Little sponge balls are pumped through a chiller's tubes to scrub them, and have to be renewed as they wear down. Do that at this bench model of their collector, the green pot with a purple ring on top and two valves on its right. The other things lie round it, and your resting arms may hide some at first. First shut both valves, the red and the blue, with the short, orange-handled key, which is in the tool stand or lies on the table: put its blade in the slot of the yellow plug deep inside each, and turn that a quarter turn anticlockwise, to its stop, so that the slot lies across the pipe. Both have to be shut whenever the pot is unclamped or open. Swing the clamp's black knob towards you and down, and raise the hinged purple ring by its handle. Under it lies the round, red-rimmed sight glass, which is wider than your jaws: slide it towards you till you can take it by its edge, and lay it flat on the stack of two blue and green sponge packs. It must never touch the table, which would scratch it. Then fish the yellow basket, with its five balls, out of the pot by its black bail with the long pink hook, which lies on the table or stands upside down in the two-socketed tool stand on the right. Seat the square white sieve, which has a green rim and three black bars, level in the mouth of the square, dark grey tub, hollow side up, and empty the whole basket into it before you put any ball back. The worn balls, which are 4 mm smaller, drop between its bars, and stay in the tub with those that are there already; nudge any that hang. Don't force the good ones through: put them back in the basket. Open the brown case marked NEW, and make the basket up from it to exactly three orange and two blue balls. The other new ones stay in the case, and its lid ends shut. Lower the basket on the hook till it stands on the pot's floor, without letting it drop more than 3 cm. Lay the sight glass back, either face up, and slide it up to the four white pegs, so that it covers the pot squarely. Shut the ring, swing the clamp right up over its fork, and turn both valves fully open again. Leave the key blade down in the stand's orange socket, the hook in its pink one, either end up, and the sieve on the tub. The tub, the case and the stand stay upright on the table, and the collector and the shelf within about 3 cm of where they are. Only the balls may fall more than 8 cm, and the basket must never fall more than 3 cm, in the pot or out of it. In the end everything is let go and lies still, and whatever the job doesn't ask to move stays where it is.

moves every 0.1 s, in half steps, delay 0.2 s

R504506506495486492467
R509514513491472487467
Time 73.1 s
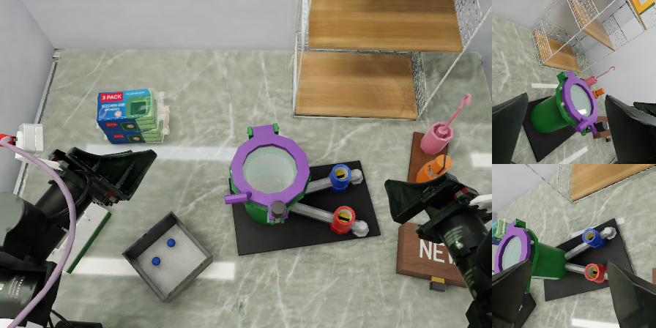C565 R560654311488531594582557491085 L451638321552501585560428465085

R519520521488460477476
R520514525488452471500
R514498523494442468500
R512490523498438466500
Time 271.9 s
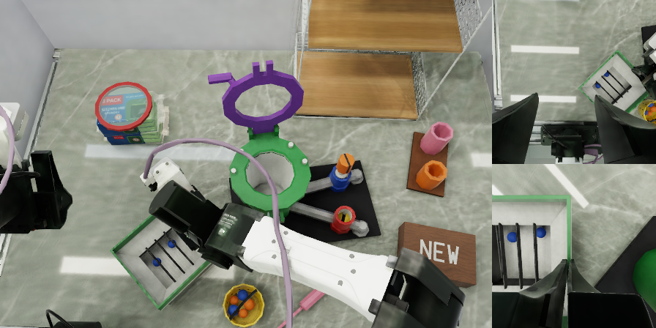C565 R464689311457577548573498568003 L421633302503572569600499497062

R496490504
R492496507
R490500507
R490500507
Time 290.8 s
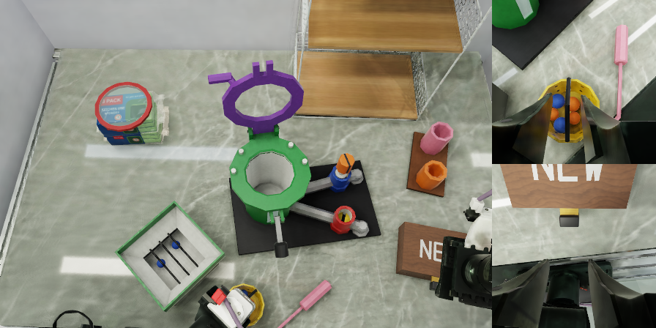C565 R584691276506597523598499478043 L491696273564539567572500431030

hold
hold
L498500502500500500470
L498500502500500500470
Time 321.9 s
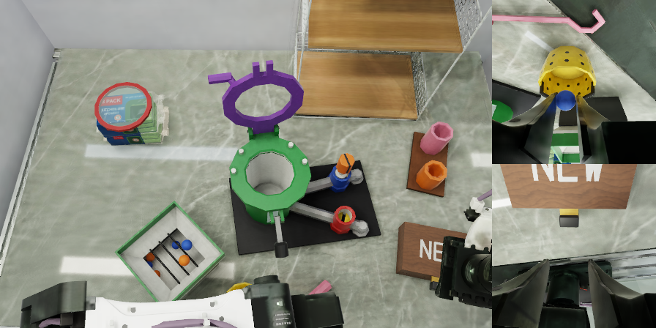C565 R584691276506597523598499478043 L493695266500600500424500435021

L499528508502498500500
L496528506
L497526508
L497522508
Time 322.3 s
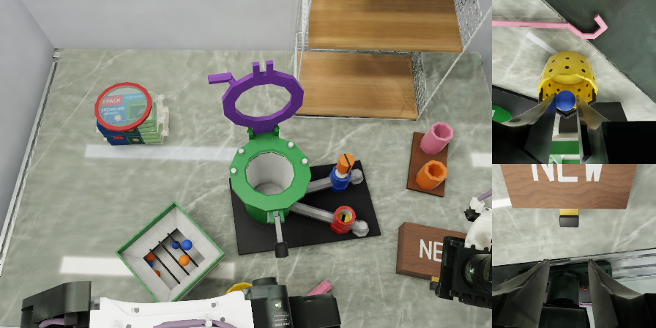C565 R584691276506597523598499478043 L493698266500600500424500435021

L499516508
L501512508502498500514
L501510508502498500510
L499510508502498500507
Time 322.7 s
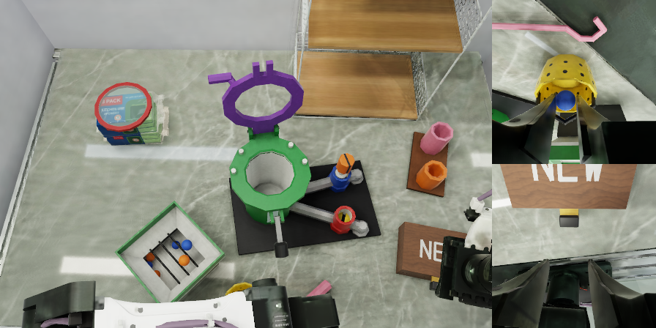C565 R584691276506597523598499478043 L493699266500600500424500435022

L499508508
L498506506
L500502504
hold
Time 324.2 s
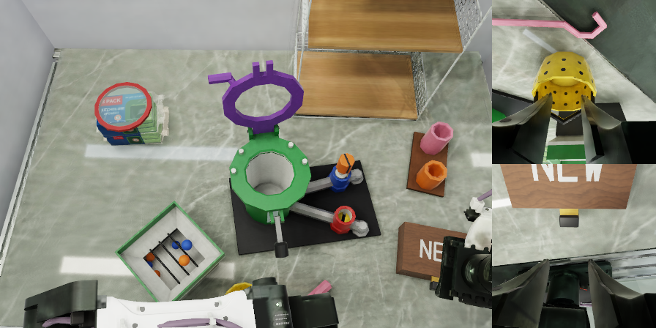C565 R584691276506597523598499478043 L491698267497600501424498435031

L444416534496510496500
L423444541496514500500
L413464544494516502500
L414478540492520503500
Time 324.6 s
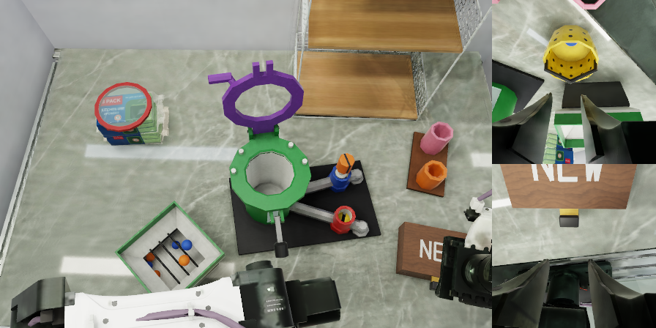C565 R584691276506597523598499478043 L490686271500600501423501436031

L416486538492522503500
L423484543492524499500
L429484545494526494500
L439484542493526492500
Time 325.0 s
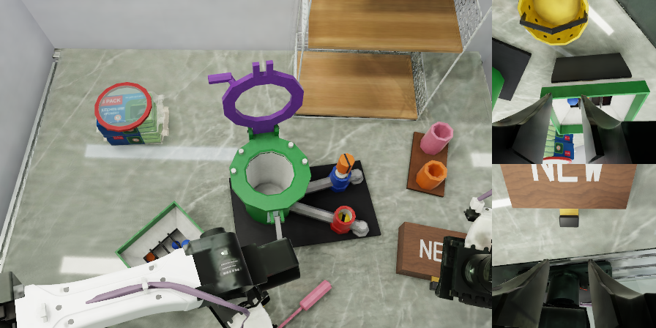C565 R584691276506597523598499478043 L477684280498600500420499439031

L444498538496526494500
L456506529496524494500
L463514522496522494500
L481510517497518492500
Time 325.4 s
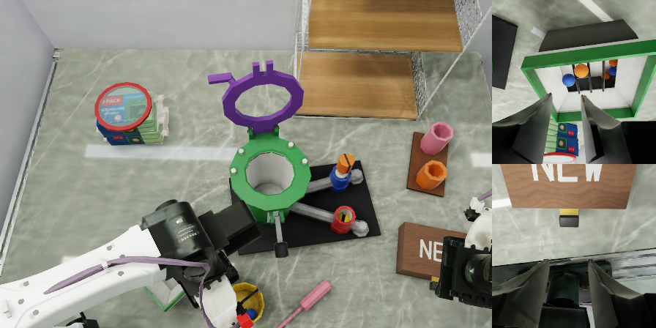C565 R584691276506597523598499478043 L466683290499600500416499445031

L494512506497514492500
L504512496497512492500
L503516488496508494500
L503514488496504494500
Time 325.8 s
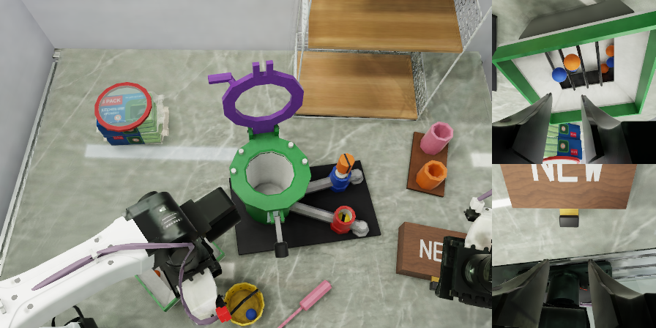C565 R584691276506597523598499478043 L461687293498600499413497451031

L505510490496502494500
L505510490498502494500
L505510490498502494500
L503512490496502494500
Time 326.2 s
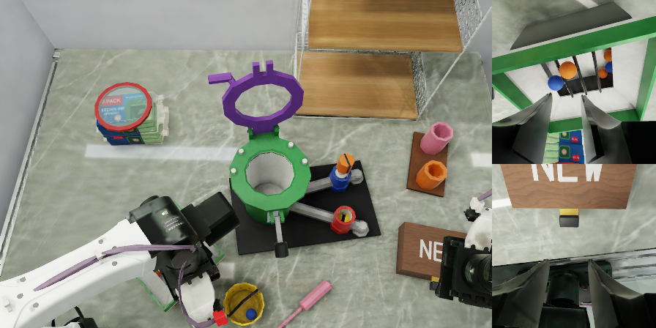C565 R584691276506597523598499478043 L460690292497600498412496453031

L505504490498502494500
L507498491498502494500
L508496493498500494500
L507494491498500494500
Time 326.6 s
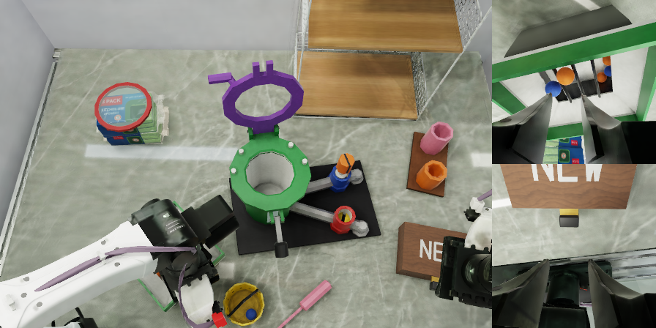C565 R584691276506597523598499478043 L460692292496600497412495453031

L507494491498500494500
L507494491498500494500
L506494494498500494500
L504494496
L504496496
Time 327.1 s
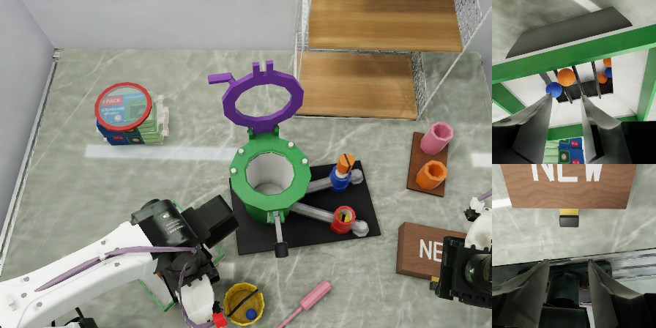C565 R584691276506597523598499478043 L460692291497600497412496453031

L502498498
hold
hold
hold
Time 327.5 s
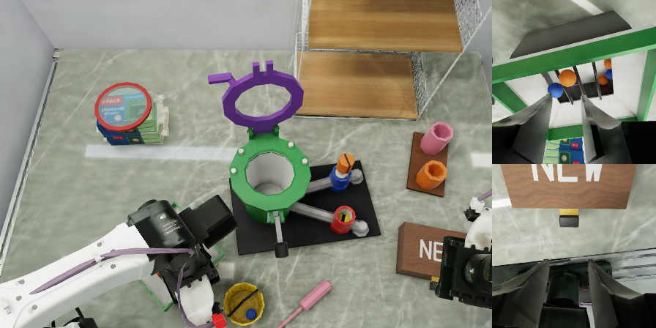C565 R584691276506597523598499478043 L460691291499600496412497453031

L502506502
L504510504502500498500
L504512506
L502518504
L502520504
L502518502
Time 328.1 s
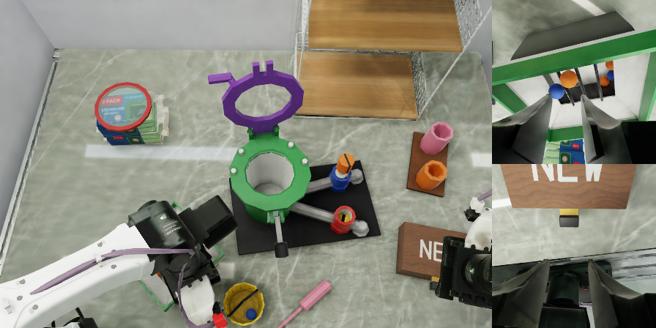C565 R584691276506597523598499478043 L461692291500600496412498453031

L502520504
L502522504
L500520502
L500522502502500500500
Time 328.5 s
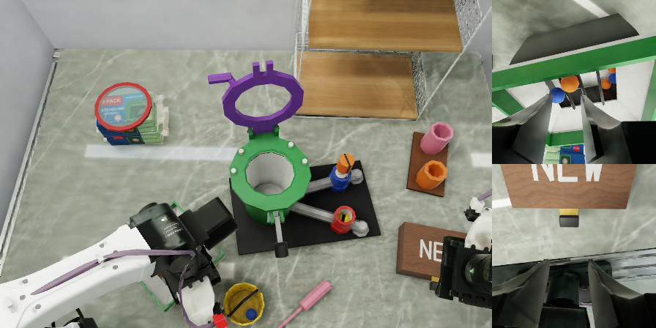C565 R584691276506597523598499478043 L461694291501600497412499453031

L500522504
L500520504
L498518502
L496520500500500502500
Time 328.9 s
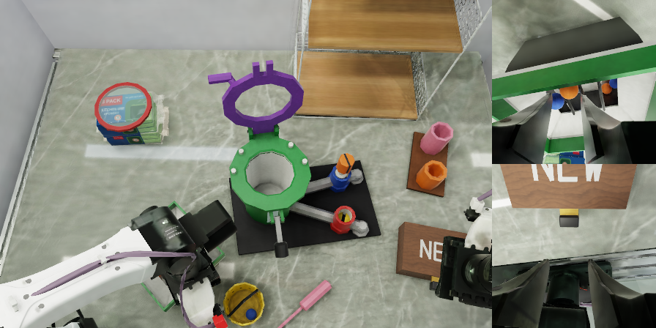C565 R584691276506597523598499478043 L461696291501600497412499453031

L494520498
L496514500
L498510502
L498506502500500502495
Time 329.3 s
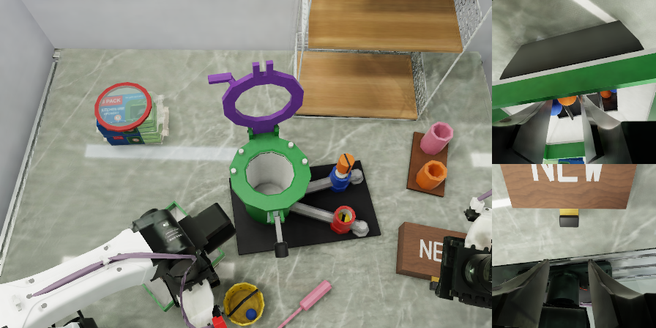C565 R584691276506597523598499478043 L460698291501600497412499453031

L498504502500500502495
L498504502500500504495
L498504502500500504495
L498504502500500502495
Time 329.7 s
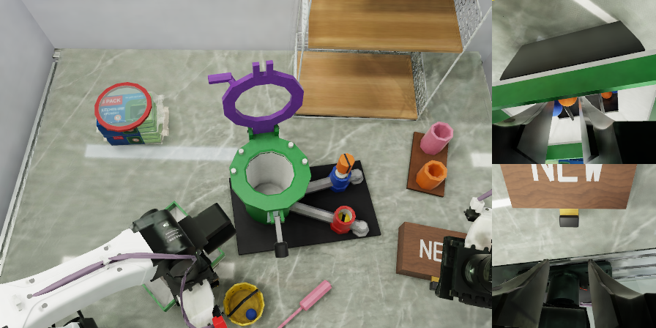C565 R584691276506597523598499478043 L460698291501600497412500453026

L498504502500500502495
L498504504500500502495
L500504504500500502495
L500504504500500502495
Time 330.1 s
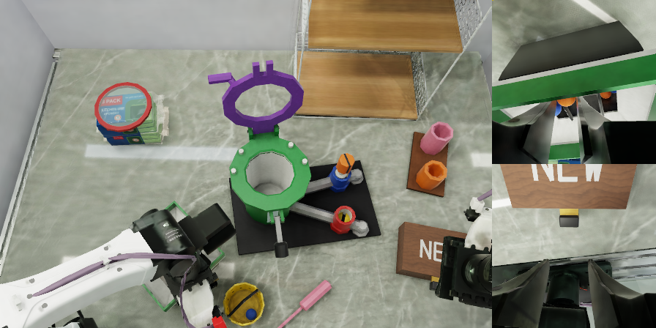C565 R584691276506597523598499478043 L460698291501600497412499453021

L500504504500500502495
L500500500500500500495
L500500500500500500508
L500498500
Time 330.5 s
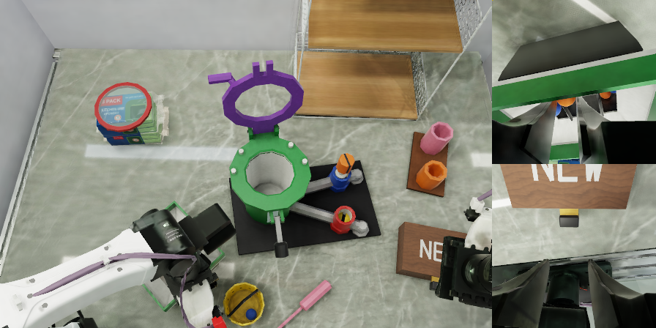C565 R584691276506597523598499478043 L460698291500600497412499453020

hold
L494476496498500504500
L486456493497500508500
L494414494498500506500
L502380496
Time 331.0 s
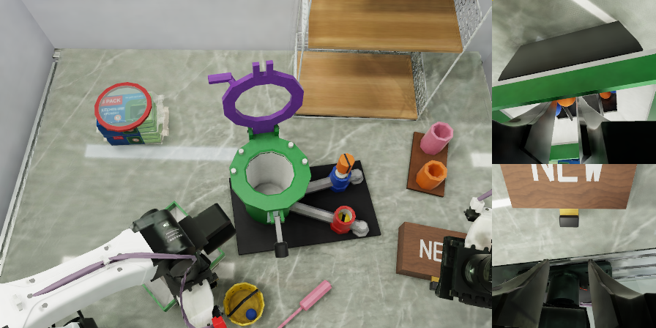C565 R584691276506597523598499478043 L460698291500600497412499453020

L525392484502494500500
L540420467502490500500
L547456449500488504500
L552484440498484506500
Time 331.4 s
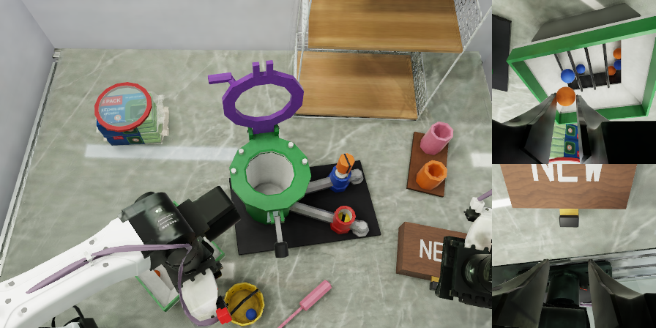C565 R584691276506597523598499478043 L466682292504600500412504452020

L556496442500478506500
L556502442502476504500
L562506442504474502500
L567504448506474500500
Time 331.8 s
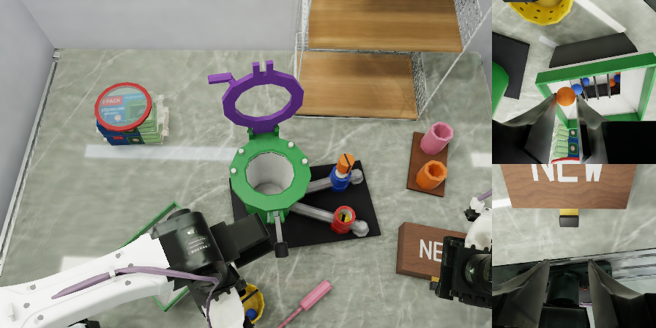C565 R584691276506597523598499478043 L475683282500600497414499450020

L565502454506474498500
L554496466506478496500
L544494473506480494500
L539492477506484494500
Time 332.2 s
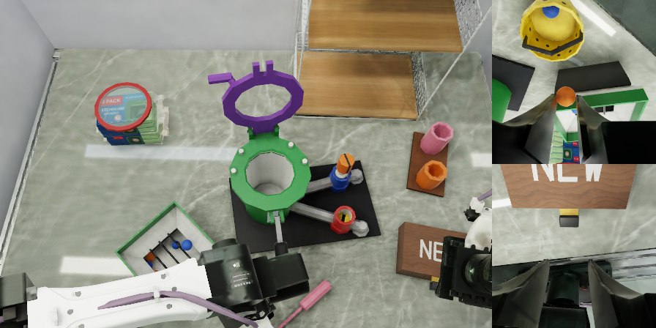C565 R584691276506597523598499478043 L483686274497600498417496444020

L539492477506488496500
L537494478504490496500
L531492482504492496500
L527490484504492496500
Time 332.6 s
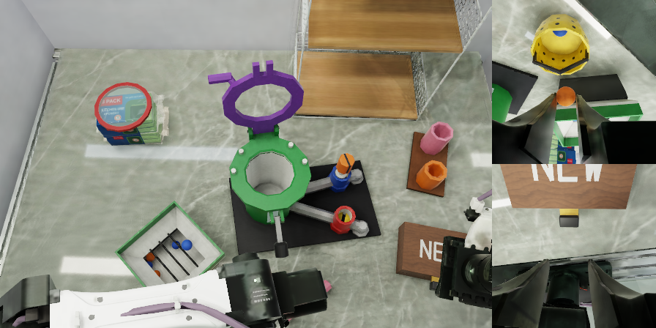C565 R584691276506597523598499478043 L487687271497600498421497439020

L525488486504492494500
L527490484504494494500
L525490484504494496500
L523490488504496496500
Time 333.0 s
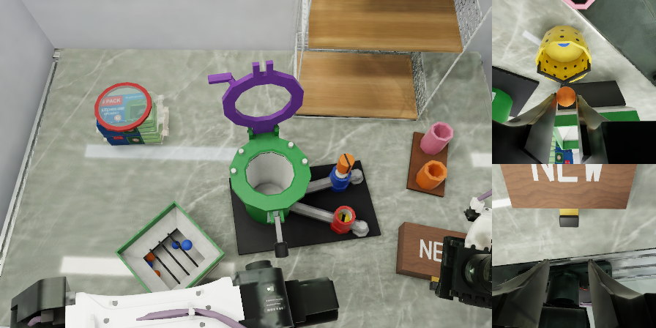C565 R584691276506597523598499478043 L490688269497600498423497437020

L520488493504496496500
L512486495504498496500
L512484497504498494500
L512484497504498494500
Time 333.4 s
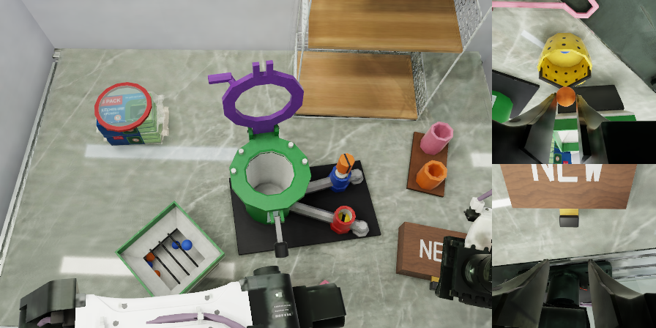C565 R584691276506597523598499478043 L492689267496600498424496435020

L512484497504498494500
L510486497
L506490498
L500494500
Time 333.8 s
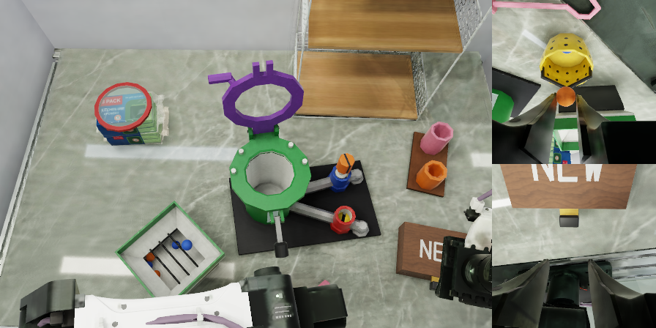C565 R584691276506597523598499478043 L493688267498600500424498435020

L500494500
L500496500
L500496500
L500496500
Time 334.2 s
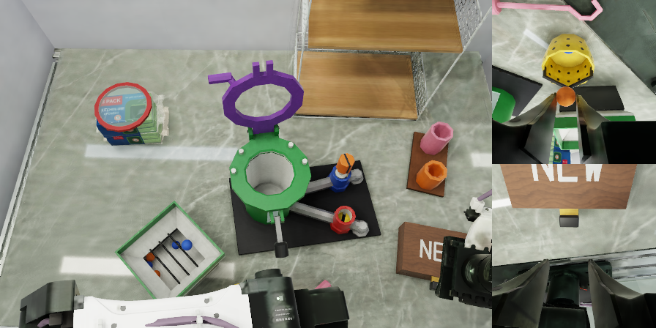C565 R584691276506597523598499478043 L493687267499600500425499434020

L500496500
L500496500
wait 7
L508518501500502498500
L514536503502502494500
L510550503
L500560504
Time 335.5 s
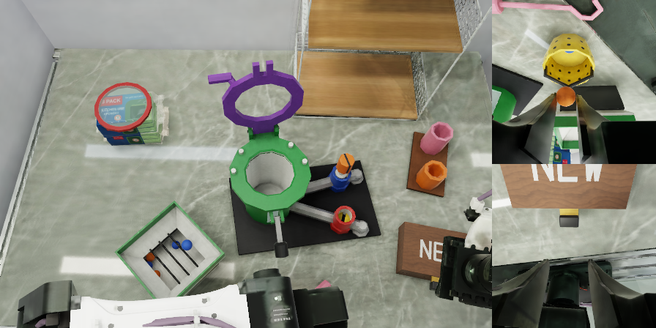C565 R584691276506597523598499478043 L493687267500600500425500434020

L494552502
L496544502
L496538502
L496536502
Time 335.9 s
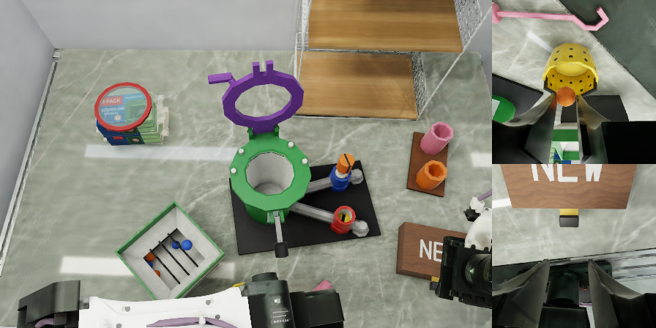C565 R584691276506597523598499478043 L494693267501600501425501434020

L492536503500502506500
L488536503501502508500
L484538501501502510500
L480540501501502510500
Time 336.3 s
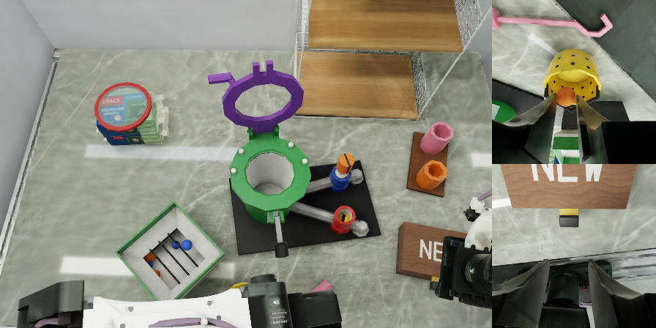C565 R584691276506597523598499478043 L494695267503600501425503434020

L480538501501502512500
L482532501501502510500
L486528501499500510514
L486528501499502510510
